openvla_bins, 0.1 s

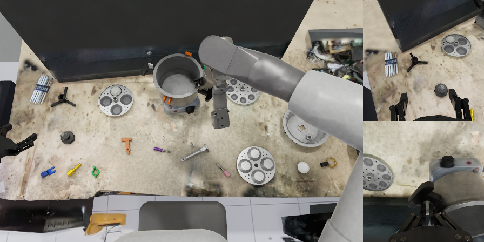R 77 -105 789, -4 9 100, -98 19 -6, 5. L -443 31 712, 28 -52 81, 94 34 -11, 72. Camera 849, 0 -34 -94

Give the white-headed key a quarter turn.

128 128 128 128 124 116 0 128 128 128 128 128 128 255
